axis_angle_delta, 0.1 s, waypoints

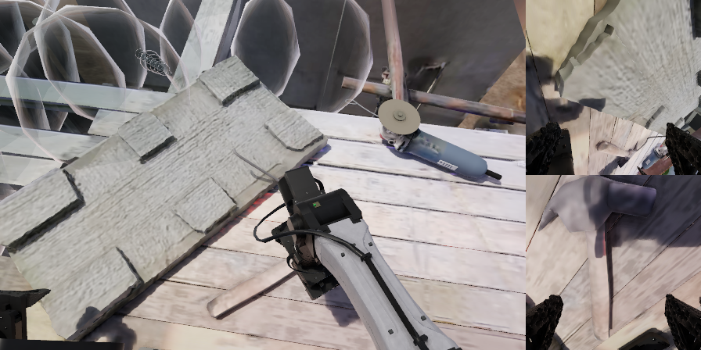R 219 -30 98, -4 4 -100, -79 -62 1, 93. L 53 397 133, 51 -14 -85, 86 13 49, 93. Camera 53 20 796, 44 6 -90, 15 -99 0

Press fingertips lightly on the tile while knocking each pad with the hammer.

right position: 1.1 0.6 1.7; rotation: 0.52 -0.82 -0.25 4.4; gripper: 9.4
left position: 0.0 -0.1 0.0; rotation: -0.12 -0.46 0.88 0.7; gripper: 9.4
